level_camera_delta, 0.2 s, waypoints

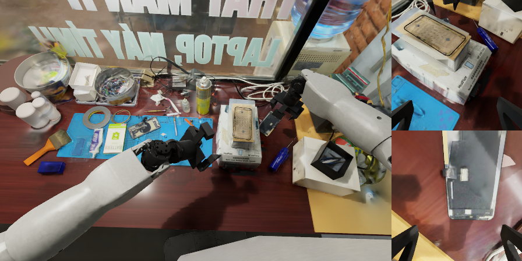R 400 758 499, 0 100 0, -73 1 69, 86. L 48 594 259, 73 57 38, 47 -1 -88, 89. Base. Head -12 62. Camera 818, 0 88 47, 100 0 0

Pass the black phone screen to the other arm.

R497510505500498500501 L500500500500500500501 B500500500
